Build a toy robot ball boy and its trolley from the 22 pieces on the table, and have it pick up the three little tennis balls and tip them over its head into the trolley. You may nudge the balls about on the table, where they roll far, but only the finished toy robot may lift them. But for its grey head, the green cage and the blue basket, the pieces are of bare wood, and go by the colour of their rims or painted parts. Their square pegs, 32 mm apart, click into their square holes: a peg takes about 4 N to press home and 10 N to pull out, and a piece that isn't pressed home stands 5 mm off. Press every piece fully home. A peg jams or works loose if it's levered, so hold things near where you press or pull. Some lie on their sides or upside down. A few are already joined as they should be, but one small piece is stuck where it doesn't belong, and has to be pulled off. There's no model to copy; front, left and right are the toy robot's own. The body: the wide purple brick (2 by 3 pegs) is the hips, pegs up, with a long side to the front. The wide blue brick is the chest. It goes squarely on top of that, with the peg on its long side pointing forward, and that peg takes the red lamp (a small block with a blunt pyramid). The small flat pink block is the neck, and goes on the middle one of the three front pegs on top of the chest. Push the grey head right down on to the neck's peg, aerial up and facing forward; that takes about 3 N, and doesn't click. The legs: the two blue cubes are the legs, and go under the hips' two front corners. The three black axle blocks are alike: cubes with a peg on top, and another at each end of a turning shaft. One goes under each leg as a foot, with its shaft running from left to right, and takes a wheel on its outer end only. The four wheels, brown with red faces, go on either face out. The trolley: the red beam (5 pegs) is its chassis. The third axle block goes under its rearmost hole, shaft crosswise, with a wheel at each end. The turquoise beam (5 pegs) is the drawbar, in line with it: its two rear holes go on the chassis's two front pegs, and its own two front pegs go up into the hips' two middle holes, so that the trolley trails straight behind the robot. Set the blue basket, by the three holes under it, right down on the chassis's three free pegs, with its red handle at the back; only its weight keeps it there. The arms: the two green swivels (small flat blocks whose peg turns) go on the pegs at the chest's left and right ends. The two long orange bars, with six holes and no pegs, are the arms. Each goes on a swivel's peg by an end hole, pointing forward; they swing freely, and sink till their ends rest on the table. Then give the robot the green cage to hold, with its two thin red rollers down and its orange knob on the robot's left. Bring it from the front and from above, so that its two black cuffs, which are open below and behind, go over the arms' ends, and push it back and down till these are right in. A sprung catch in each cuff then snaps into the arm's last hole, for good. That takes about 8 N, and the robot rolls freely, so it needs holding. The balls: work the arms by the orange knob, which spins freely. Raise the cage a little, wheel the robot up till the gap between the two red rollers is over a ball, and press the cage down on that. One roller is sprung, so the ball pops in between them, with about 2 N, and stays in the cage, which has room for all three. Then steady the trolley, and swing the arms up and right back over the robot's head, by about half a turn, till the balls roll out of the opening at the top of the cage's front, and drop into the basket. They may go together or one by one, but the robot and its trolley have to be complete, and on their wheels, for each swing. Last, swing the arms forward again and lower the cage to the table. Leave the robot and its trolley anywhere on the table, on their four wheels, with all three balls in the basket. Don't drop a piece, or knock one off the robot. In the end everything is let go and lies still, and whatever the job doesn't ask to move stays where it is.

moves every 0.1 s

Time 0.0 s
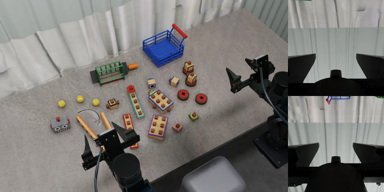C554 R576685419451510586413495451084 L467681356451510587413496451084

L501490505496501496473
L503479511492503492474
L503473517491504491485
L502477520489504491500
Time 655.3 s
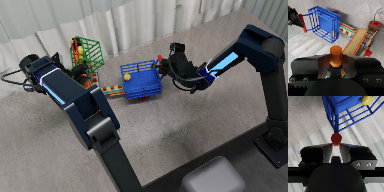C554 R513713448461545580413452485017 L448687405545568558425564484022

R502501501 L472511494500503499490
R502500501 L474513495501503498490
R501500501 L476515495501504498490
L478516496502504497490
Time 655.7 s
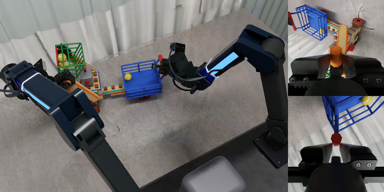C554 R513713448462545581413453485017 L434692402544570557424562483022

L480517497502504497490
L483519497502503497490
L484520498503503496490
L485522498503503496490
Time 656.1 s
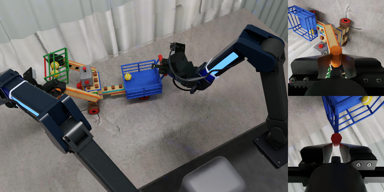C554 R513713448462545581413453485017 L424701400545570555423562483022

L486524498503502496490
L489525499504502497490
L490526500504502497490
R500501500 L492528501504502497490
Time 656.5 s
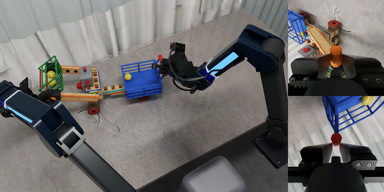C554 R514713448462545581413453485017 L418712398545570555423562484022

R500501500499500501490 L494530501504501496490
R501502500 L497530502504501496490
L499531502504501496490
L502531502504501497490
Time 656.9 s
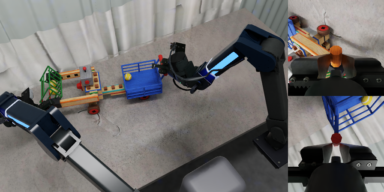C554 R514713449462546580413453485017 L416725398546570554423562485022

R501501500500500501490 L504532503504500497490
R501502500 L507533503503500497490
L509533503502500497490
L507520503502500497490
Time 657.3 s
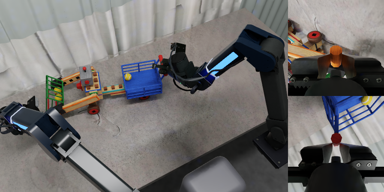C554 R514713449461545580414452485017 L417737398546570555423562486022

R501501500500500501490 L509517503502500497490
L510518503502499497490
L509514503502499496490
L508511502501499496490
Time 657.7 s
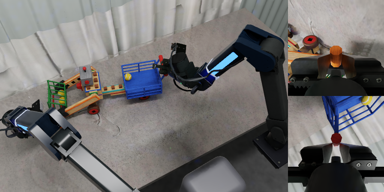C554 R514713449461545580414451486017 L419743398546569555423562487022

L509511502501499497490
L509511502501500497490
R500501500 L507509502501500497490
L507508501501499497490
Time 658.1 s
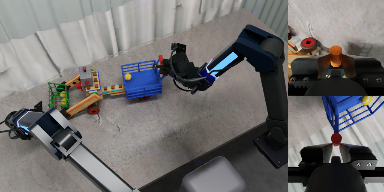C554 R514714449461545580414451485017 L420746399546569556423562487022

L508507501501499497490
R501501500500501501490 L508506501500499496490
L507505501500500497490
L507505501500500497490
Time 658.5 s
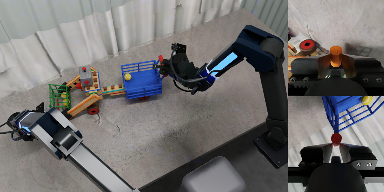C554 R514714449461545580414450486017 L421748399546569556423562487022

L507506500500500497490
R501501500 L508507500500499497490
L508506500500499496490
L506504500500499497490
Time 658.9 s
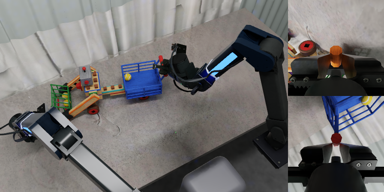C554 R514714448460545580415450486017 L422749399546568557423563487022

L505503499499500497490
L504503499499500497490
L505503499499500497490
L506503499499500497490
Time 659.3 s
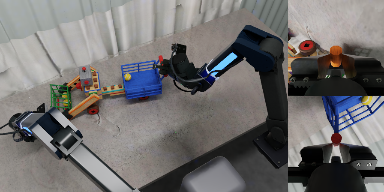C554 R514714448460545580415450486017 L422749399546568557423563487022

L505503499
L504503499
L504502499
L504502499
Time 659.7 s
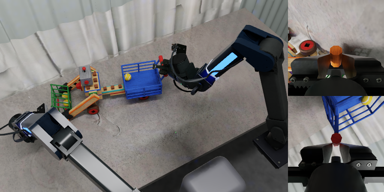C554 R514714449461545580415450486017 L422749399547567557424564487022

L503502499
L502502499
L502502499
L502502499
L502502499
L502502499
L502501499
L502501499
L502502499
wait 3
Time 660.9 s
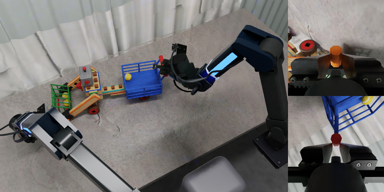C554 R514714449461544581414450486017 L422749399548566558425565487022

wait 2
R500500500 L496493499
L491485498
R500501500499499501490 L486474497
L480466496
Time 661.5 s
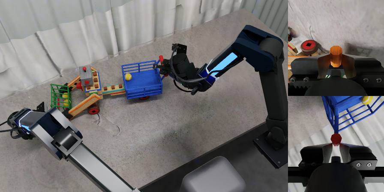C554 R514714449461544581414450486017 L421746398548569553425564485022

R500501500 L481458498504499500490
L483455499505499500490
R500501500 L486452501505499500490
R500501499 L489449502506499501490
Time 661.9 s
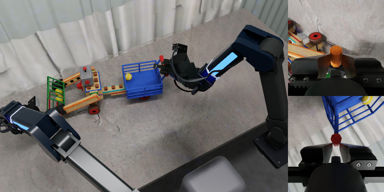C554 R515714449461545581415450487017 L417734397548570553425564484022

L493449503506499501490
L495449504506499500490
L500450506506500500490
R498501499 L505450506506500500490
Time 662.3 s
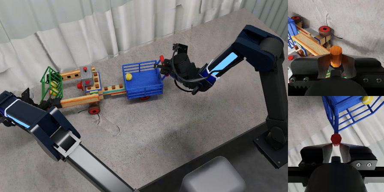C554 R515714449461545581415449487017 L417721397548570553425564482022

R498501499 L509450507506500500490
R498501499 L513451509506501500490
R498501499 L517455510507501500490
R498501499 L521457510507501500490
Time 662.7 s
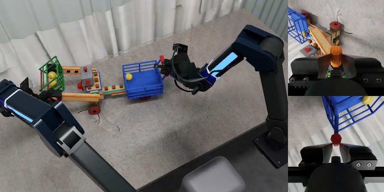C554 R515714449461545581415450487017 L421708398546570554425563481022

R498500499 L524459511506502500490
R498500499 L527461512506502500490
R498500499 L530465512506502499490
R498500499 L532469512505502499490
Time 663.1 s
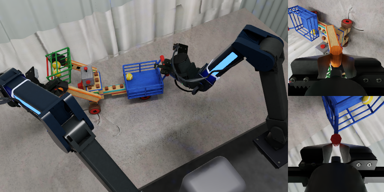C554 R515714449461545581415450487017 L429697400545570555424563482022

R498500499 L535473512505502498490
R498500499 L538476513504502498490
L539481513504503498490
L539485512503503499490
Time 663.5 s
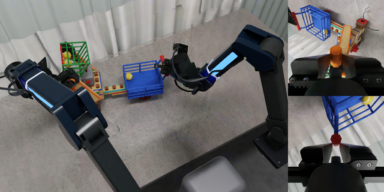C554 R515714449461545581414450487017 L442689404547568557425565484022

L538491511502502500490
L535496511
L531501509
L526504508500499504490
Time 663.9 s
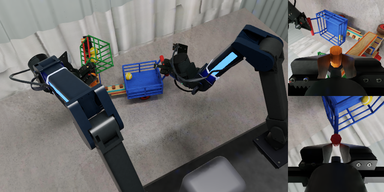C554 R515715449461545580415449487017 L459686407552564556428568489022

L522507508500498505490
L520509508500497505490
L518511508500496505490
R502500500 L516512508501496505490
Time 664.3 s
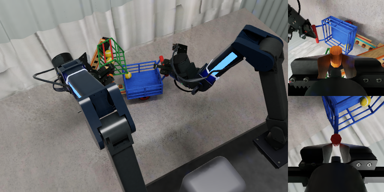C554 R515715449460545580415449486017 L473691409553565555427568489022

L514513507501496505490
R501500500500500501490 L512512508502496504490
L503505507502495504490
L499502507503496503490
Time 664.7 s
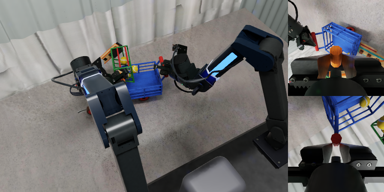C554 R514715448459545580416448486017 L482698410552567553426567488022

R502499502 L498501507503496503490
R502499502 L499503507503496503490
R502499502 L498502506503496503490
R501499502 L494498506503497503490
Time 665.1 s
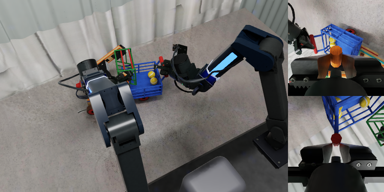C554 R514715448459545579416448486017 L485702411550567554426566487022

R501499502 L493496506503497502490
R501499501 L494497505503497502490
L495498506503497502490
L495498506503497502490
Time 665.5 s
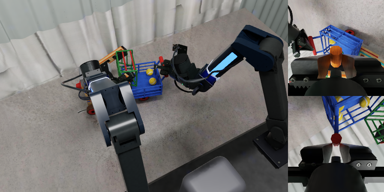C554 R514715448459545579416448486017 L487704411550568554425565487022

R501500501 L495498506503497501490
L495496506503497501490
L493494505503497501490
R501500501 L492492505503498501490
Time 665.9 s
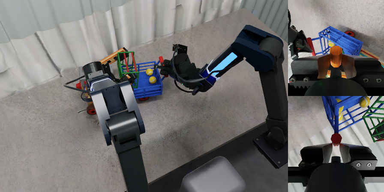C554 R514715448459545579416448486017 L488706412549568554425565486022

L491491505504498501490
L491491505504498501490
L491491505504498501490
L491490505504498501490
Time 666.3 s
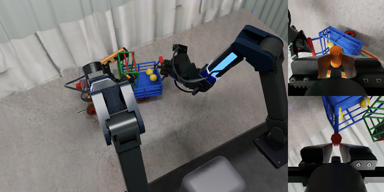C554 R514715448459545579416448486017 L488706412549568554425565486022

L493491505503498501490
L494493505503499501490
L496495504
L496497503
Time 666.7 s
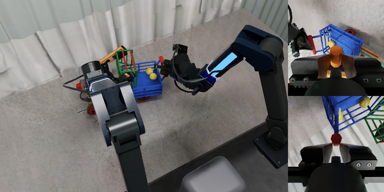C554 R515715449459545580416448486017 L487704412549567556426566487022

L497498503
L498498502
L499499501
hold
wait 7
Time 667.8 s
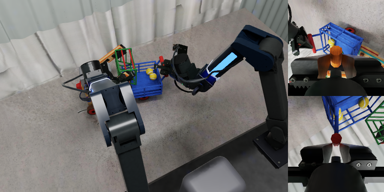C554 R515715449459545580416448486017 L486704413548567557425565487022

hold
hold
hold
hold
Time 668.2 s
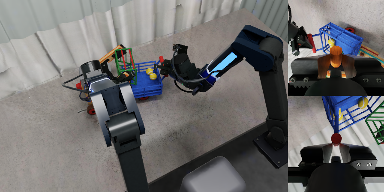C554 R515715449459545580416448486017 L486704413548567557425565487022

hold
hold
hold
hold
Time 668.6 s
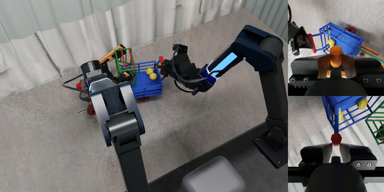C554 R515715449459545580416448486017 L486704413548567557425565487022

hold
hold
hold
hold
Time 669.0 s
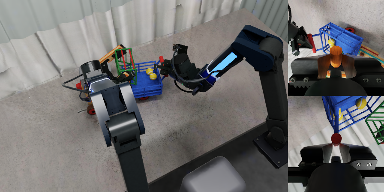C554 R515715449459545580416448486017 L486704413548567557425565487022

hold
hold
hold
hold
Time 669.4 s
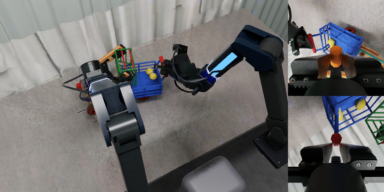C554 R515715449459545580416448486017 L486704413548567557425565487022

hold
hold
hold
hold
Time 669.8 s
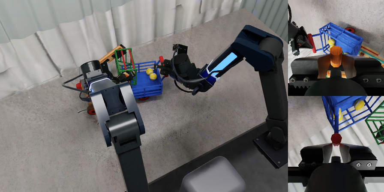C554 R515715449459545580416448486017 L486704413548567557425565487022

hold
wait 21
R500498500501500499490 L495493499
R499497500 L490486498
R498496500501500497490 L482479497
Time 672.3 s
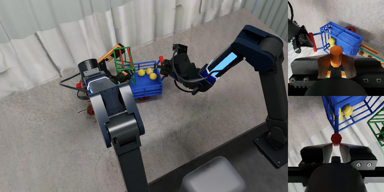C554 R514715449460545580415449486017 L484701412548567557425565487022

R497496499501500497490 L477477496
R498496499501500497490 L474478494
R498495499501500497490 L472480494
R498495499501500497490 L470484493
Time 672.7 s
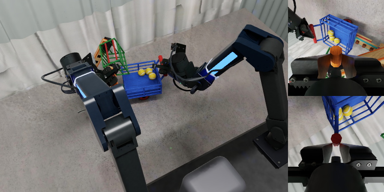C554 R514714449461546580414451486017 L473692411547566558425565487022

R498495499502500497490 L471488493
R499497499 L471491493
R500497499 L470494493
R500498499 L469497492
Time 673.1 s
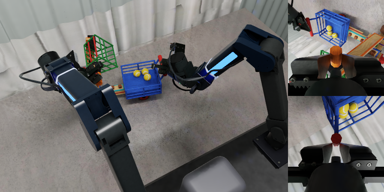C554 R513713449462546580413452486017 L460687408547566558425565486022

R500498500 L469500492
R500498500 L471504493
L473506494499503499490
L474509494500503498490
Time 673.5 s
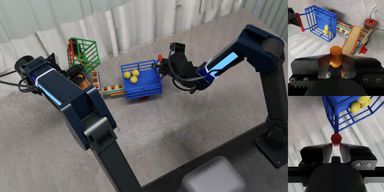C554 R513713449462545581413453486017 L445687405544568558424563484022

L475511494500503498490
L478513495501503497490
L480513495501503497490
L481515496502503496490
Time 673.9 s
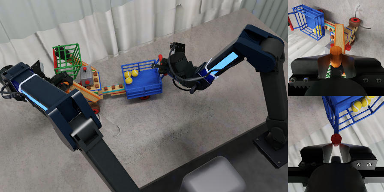C554 R514713449463545581413454486017 L432693402544570556423562482022

L482516497502504496490
L484517498503503496490
L486518499504503496490
L487520500504503496490
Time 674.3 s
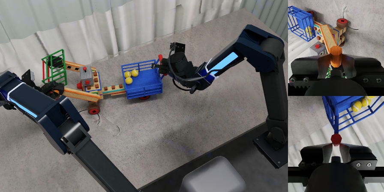C554 R514713449463545581413454486017 L422703399544571555423562483022

L488522500504502496490
L490523500504502496490
L491523501505502496490
L494526502505501496490
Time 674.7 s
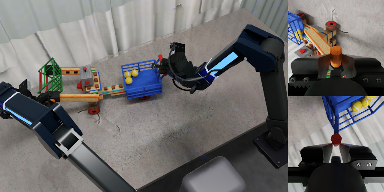C554 R514713449463545581413454486017 L417714398546571554423562484022

R500501500 L496526502505501497490
L498527503505501497490
R500501499499499501490 L499529503504500496490
R500501499 L502531504504500496490
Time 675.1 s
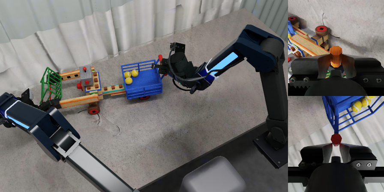C554 R514713449462545581413453486017 L415727397546570554423562485022

R500502500 L504531504504500496490
R501502500499500501490 L507530504504499497490
R501501500 L510529504503499497490
L507516504503499497490
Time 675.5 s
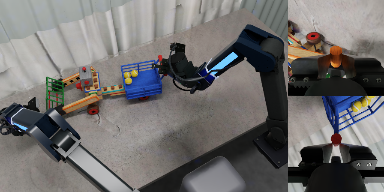C554 R513713448462545580413452486017 L417739398546570555423562486022

R501501500 L507513503502499496490
R502501501 L509515503502499496490
R502501501 L509514503501499496490
R502501501 L509511503501499496490
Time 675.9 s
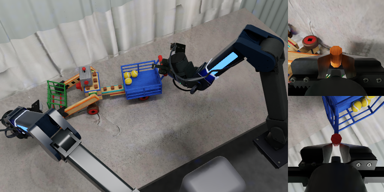C554 R513713448461546580414452486017 L418744398546569555423562487022

R502501501500500501490 L509510502501499496490
L507508502501499497490
L507507502501499496490
L507507501501499496490
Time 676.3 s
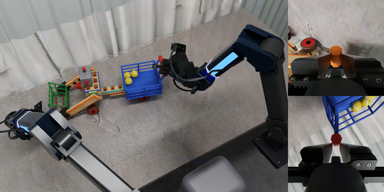C554 R514714448461546580414451486017 L420746399547569556423562487022

L507506501501499496490
L507506501501499496490
R501501501 L508507501500499497490
L507506501500499497490
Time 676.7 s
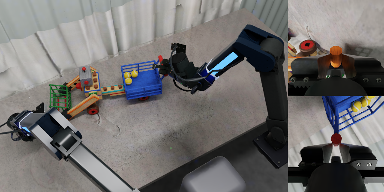C554 R514714448461545580414451486017 L421749399547569556423563488022

L507505501500499497490
L506504501500499497490
L506503500499499496490
L505502499499499496490
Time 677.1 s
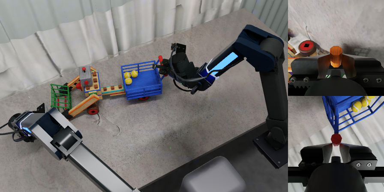C554 R514714449460545580414451486017 L421749399546568557423563488022

L505502499499499496490
L505503499499499497490
L505503499499499497490
L504503499499499497490
L503502499499499497490
L503502499
